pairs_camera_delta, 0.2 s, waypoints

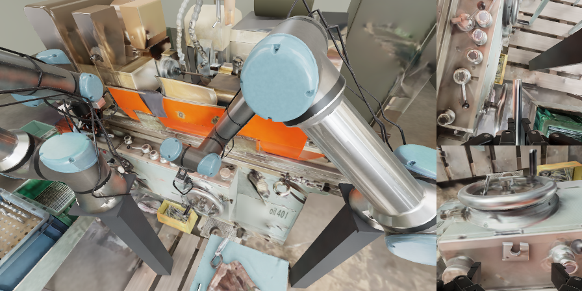R -77 115 919, 25 34 91, -88 -31 35, 88. L -494 -51 826, 3 70 71, -18 70 -69, 11. Camera 887, -4 -70 -71

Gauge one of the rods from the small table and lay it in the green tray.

R: position x=+5 y=+1 z=+19 rotation rx=+0.0 ry=-0.3 rz=-0.3 grip=-32 | L: grip=-11
